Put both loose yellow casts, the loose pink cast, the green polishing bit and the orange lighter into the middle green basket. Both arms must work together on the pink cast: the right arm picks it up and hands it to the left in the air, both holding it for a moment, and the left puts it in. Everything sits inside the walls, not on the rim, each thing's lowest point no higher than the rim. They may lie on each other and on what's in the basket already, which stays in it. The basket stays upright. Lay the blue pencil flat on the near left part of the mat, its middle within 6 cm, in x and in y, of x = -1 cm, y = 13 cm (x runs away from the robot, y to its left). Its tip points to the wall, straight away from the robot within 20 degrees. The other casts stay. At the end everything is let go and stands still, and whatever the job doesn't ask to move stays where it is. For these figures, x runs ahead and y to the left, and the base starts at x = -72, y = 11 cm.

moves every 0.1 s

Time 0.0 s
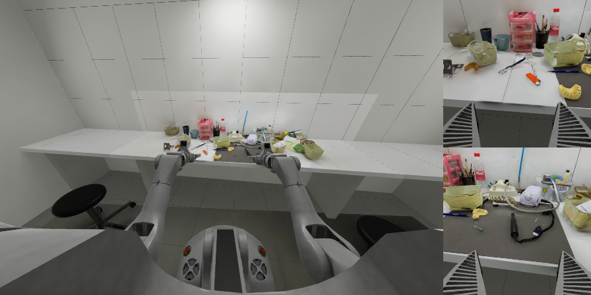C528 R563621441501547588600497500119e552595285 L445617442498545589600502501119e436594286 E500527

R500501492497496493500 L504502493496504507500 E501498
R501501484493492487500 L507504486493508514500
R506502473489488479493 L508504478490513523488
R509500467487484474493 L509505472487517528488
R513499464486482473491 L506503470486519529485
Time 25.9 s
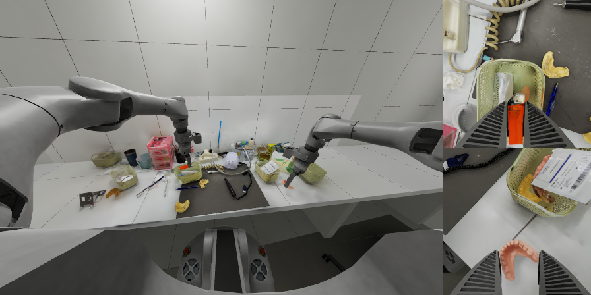C528 R599632389486598511563500577059e623538302 L452620414499599514547512413024e437504326 E500527

L519545519501484498490
L512538508500491498490
L507529502499496499490
L505518501
L505512501
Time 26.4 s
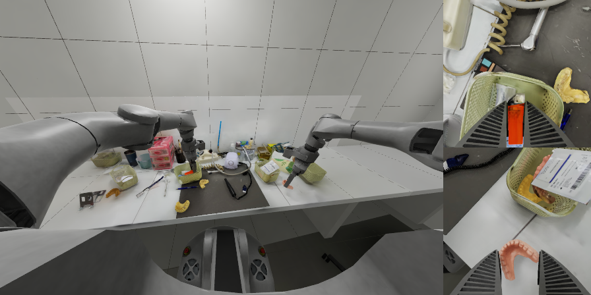C528 R599632389486598511564500577059e623538302 L455634418499599514558512420024e452517329 E500527

L503508501
L503506500e500504500
L502503500e497502500
L501502499
L501502499500500500514
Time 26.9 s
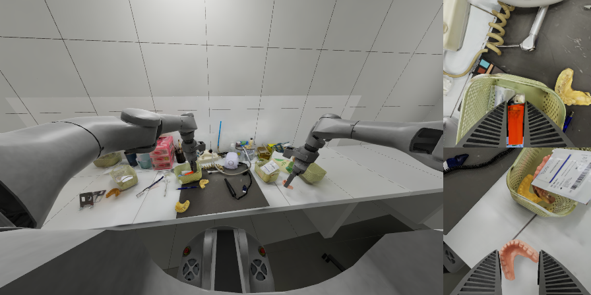C528 R599632389486598511564500577059e623538302 L455636418499599514558512419024e453519329 E500527

L501501500500500500512
L501500500500500499511
hold
hold
L502500501
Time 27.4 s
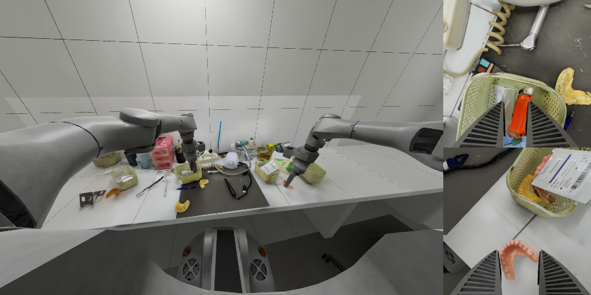C528 R599632389486598511564500577059e623538302 L455636418499599514558512419033e452519329 E500527

L502500500
hold
hold
hold
hold
R490496496499501503490 L500488499
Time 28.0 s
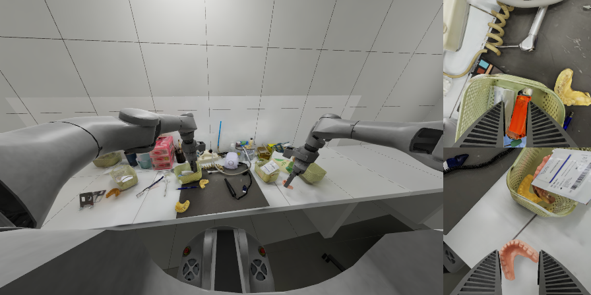C528 R598632389485598511564501577059e623538302 L456635418500599514557511419034e449518329 E500527

R480493492499502506490 L500477497
R467488485498504512490 L501460493501506495500
R458486478497506517490 L504448488502512489500
R457487475495508520490 L505448481505516484507
R459489475493508522490 L512456474506519481507
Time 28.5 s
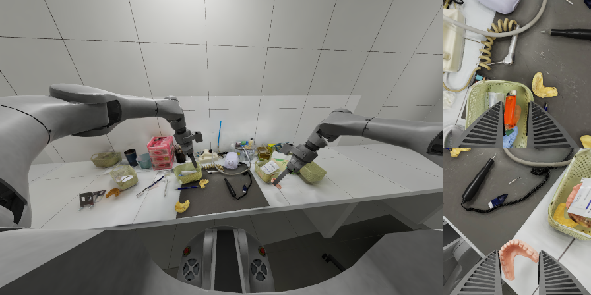C528 R576623381458590508567524570059e626538297 L461616410520597516542506410038e424505321 E500527

R461489477493508523490 L514466469508520479507
R461488479493507524490 L518473466510521478505e434511455
R463490480492507524490 L518481464512521478507
R462489480491507525490 L516490462512520479505
R462489481490506525490 L518493463514518479506
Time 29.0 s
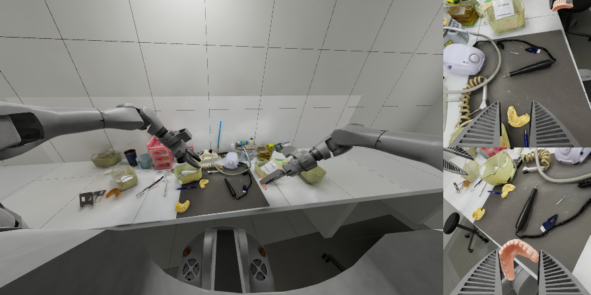C528 R556615371426568504557559557059e629543291 L472603395557580519513514402046e397509301 E500527

R462489481490505524490 L520494463517517479505
R460489480490504524490 L521496461518516479507
R458489479489503524490e495526492 L520498461519516479505
R457489478489503524490e493529493 L522500459520514479507
R455493474487502523490 L522502457520512480505
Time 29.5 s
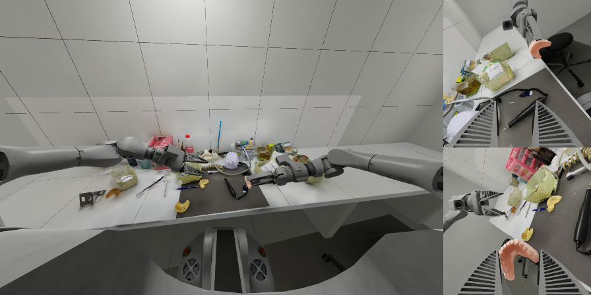C528 R532604361403526501524589538059e627554287 L485597377589541521497551414056e389524291 E500527

R453491474489500521490 L524502454520510480507
R451486476491500520490 L527501453521508480505
R461490479493499514490 L529499450520507480506
R472496484495499508490 L530499447518505481500
R485499493498500504490 L525502455511503486500e501533487
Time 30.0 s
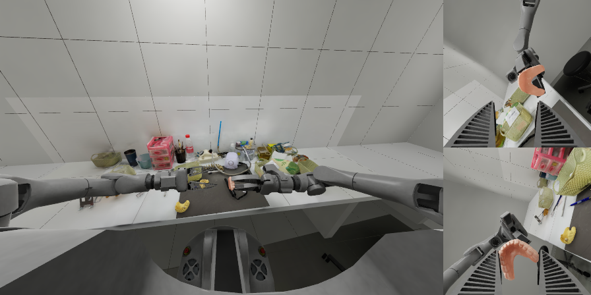C528 R513597352400501499500597526059e624562285 L498594357598502520510580441063e391540291 E500527

R495503496 L520503463507502490500e499525486
R500503499 L511508475501502496500
R500502500 L504506490
R501502500 L501502498
R501503500 L501502498
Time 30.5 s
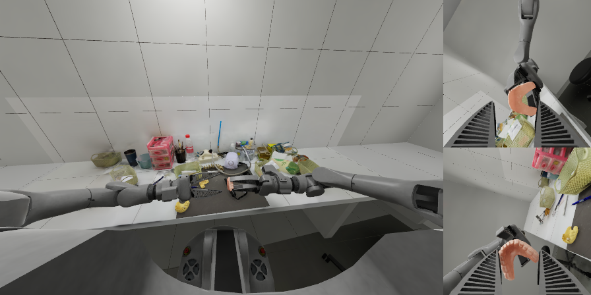C528 R512597351400500499500597526059e624562285 L502594350598496518514581443063e391545288 E500527

R501502500 L501502498
L501502498
hold
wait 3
L510500503498500499500
L520500506495500499500
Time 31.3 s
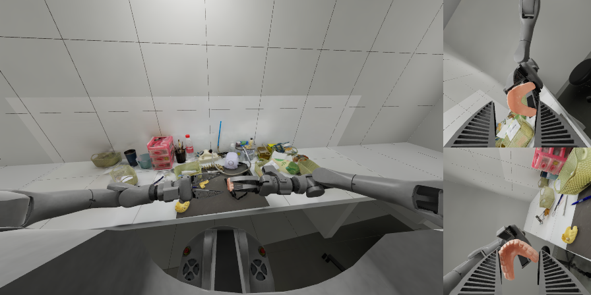C528 R512598351400500499500597526059e624562285 L503595350598496518514580442063e392546289 E500527

L525499505497500499500
L524498504
L518498502
L512498502
L507499501
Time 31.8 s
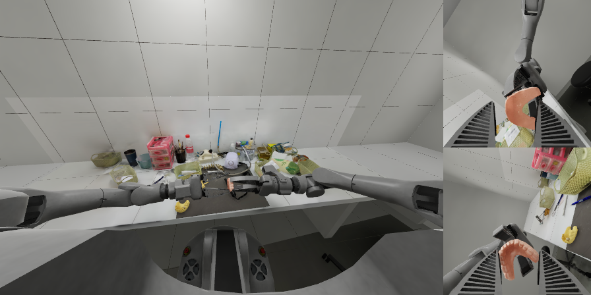C528 R512598351400500499500597526059e624562285 L513595352598495519515579440063e394548291 E500527

L505499500
L503500500500500500460
L502500500500500500460
L501500500500500500460
L501499500500500500466
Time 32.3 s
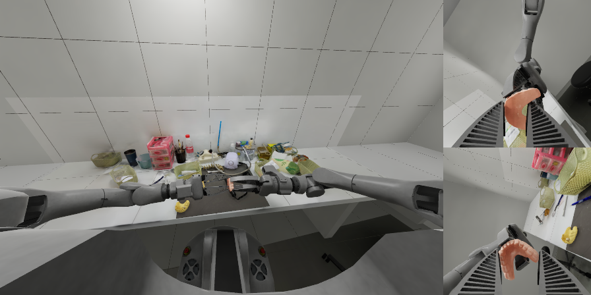C528 R512598351400500499500597526059e624562285 L514595352598496519515578440034e394548291 E500527

L501499500500500500467
L500499500500501500467
hold
hold
hold
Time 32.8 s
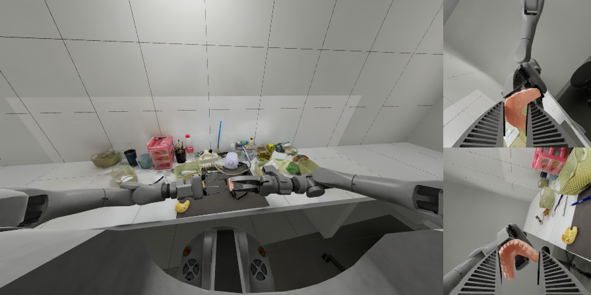C528 R513598351400500499500597526059e624562285 L514595352598496518515578440034e394548292 E500527

hold
R499500499500500500524
R499500499500500500524
R499500500500500500521
R500500501500500500505
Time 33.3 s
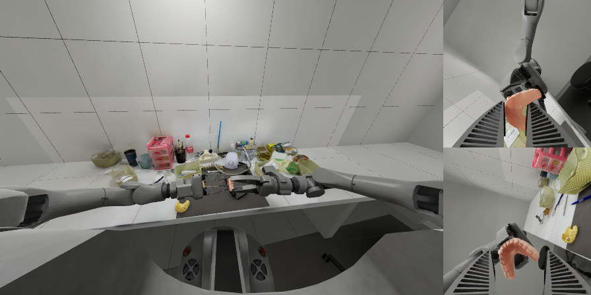C528 R512598351400500499500597526080e624562285 L514594352598496518514578440033e394548292 E500527

R512500501 L489501498
R522500501 L479502496
R533507504500500489500 L468505510498499506490
R539513507500500479500 L463506524496499512490
R538515511501500475500 L461503538496498518490
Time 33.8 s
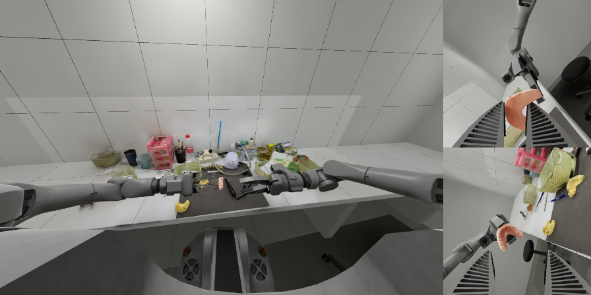C528 R526603352402519499518595525080e627556284 L501597357598508518506576435032e392541291 E500527

R533517512501500474500 L462503544496498521490
R530518512501500474500 L464501547496497523490
R530516513500500475500 L466501546495496525490
R525512511500500482500 L469500545495495525490
R518508509501499489500 L470500544495495525490
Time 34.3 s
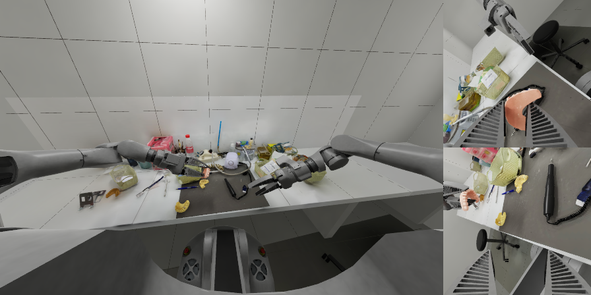C528 R540614357417556499554580526080e629548288 L484601377584550519479564426032e390525292 E500527

R509504506501500495500 L472500542494495525490
R503500503 L474498542495495524490
R500498501 L475501542496495525490e517485525
R500497501 L474505543496494526490e524486531
R499497501 L476511540495494524490
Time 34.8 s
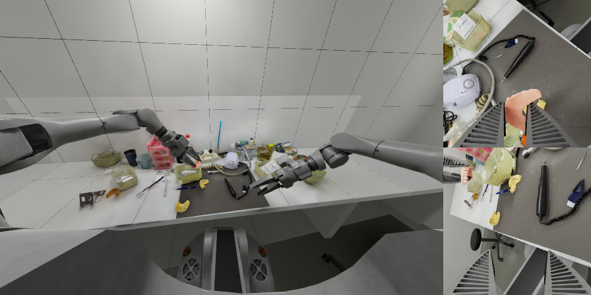C528 R542615358419559499556578526080e629547288 L469604397552584518461542418032e399516304 E500527

R499498501 L476512541496494524490
R500498501 L477517541497494524490
L479522540497494524490
L483533535497495522490e568497539
L489541531498495520490e579507534
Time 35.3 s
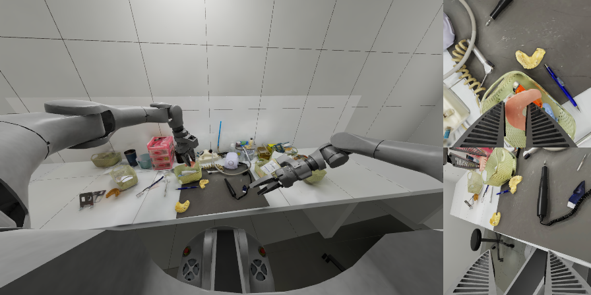C528 R542615359419559500556578526080e629547288 L455619415511598514459517411032e424513322 E500527

L497532522500497514490
L505527512500499508490
Re501494502 L501519503499500504490
Re501494502 L501509499
R499495506 L499502500
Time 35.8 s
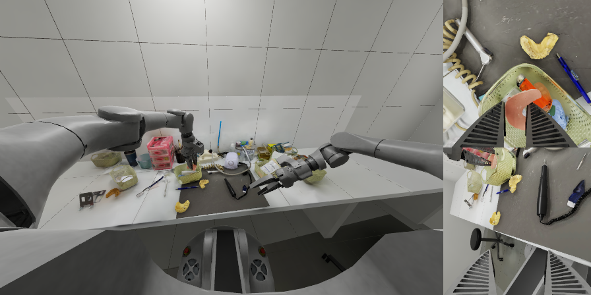C528 R542614359419559499556578526080e629546289 L455627420501599514459513410032e441517328 E500527

L497502500
R500504498 L498502499
R500503498 L498502499
L498501500
L498501500
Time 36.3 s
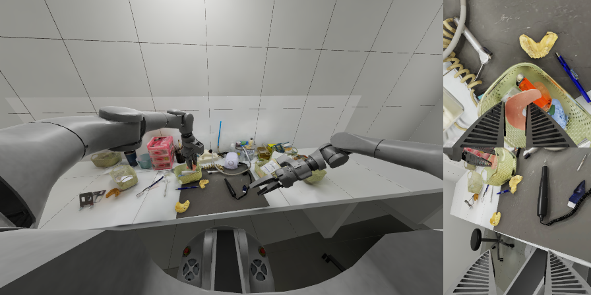C528 R542615358419559499556578526080e629546289 L455628420500599514458513410032e441517328 E500527

hold
hold
hold
L500503500
L500505501
L500506501
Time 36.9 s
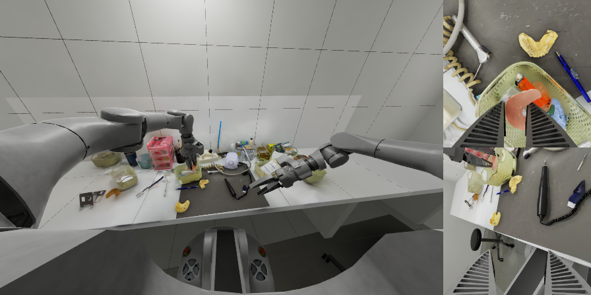C528 R542615358419559499556578526080e629546288 L454629420500599513459512410032e442518328 E500527

L501507501
L501507502
L501506502
L502506501
L502506501
